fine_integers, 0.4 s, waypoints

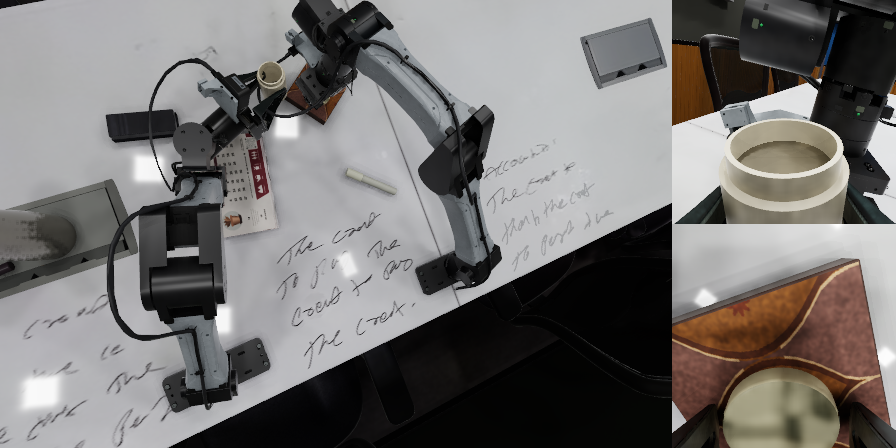R 477 -114 36, 6 2 -100, 35 -94 0, 65. L 479 3 133, 39 -91 13, -91 -36 18, 49. Camera 210 136 775, -2 -23 -97, -35 -91 22
47750,-11354,3551,-30826,-5546,-1038,6491,47899,311,13256,14225,-7646,14393,4862

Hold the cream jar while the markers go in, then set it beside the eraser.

44998,-12530,5893,-30820,-6767,-33,7631,47892,320,13342,14184,-7672,14455,668
